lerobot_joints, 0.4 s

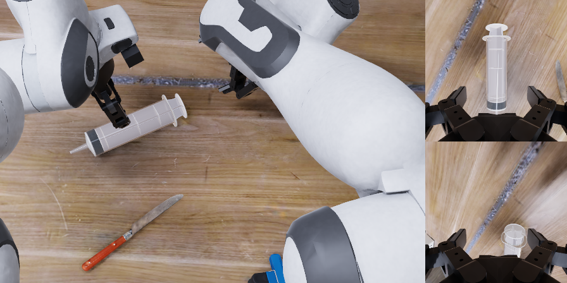R joints 14 42 1 -89 48 144 -11, 736 -3 120, 23 52 -82, -78 -41 -47, 85. L joints -3 26 -3 -110 -12 141 20, 647 163 128, 9 -16 -98, -88 -48 0, 85. Camera 83 -23 1047, 47 2 -88, 3 -100 0
{"right_j1.pos": 13.7, "right_j2.pos": 41.7, "right_j3.pos": 1.0, "right_j4.pos": -89.4, "right_j5.pos": 48.1, "right_j6.pos": 143.8, "right_j7.pos": -10.9, "right_grip.pos": 100, "left_j1.pos": -3.2, "left_j2.pos": 26.1, "left_j3.pos": -2.6, "left_j4.pos": -109.8, "left_j5.pos": -12.4, "left_j6.pos": 141.1, "left_j7.pos": 20.1, "left_grip.pos": 100}

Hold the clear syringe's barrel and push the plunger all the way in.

{"right_j1.pos": 13.8, "right_j2.pos": 41.7, "right_j3.pos": 0.7, "right_j4.pos": -89.5, "right_j5.pos": 47.8, "right_j6.pos": 143.8, "right_j7.pos": -10.7, "right_grip.pos": 100, "left_j1.pos": -3.2, "left_j2.pos": 26.1, "left_j3.pos": -2.5, "left_j4.pos": -109.8, "left_j5.pos": -12.3, "left_j6.pos": 141.1, "left_j7.pos": 20.0, "left_grip.pos": 100}
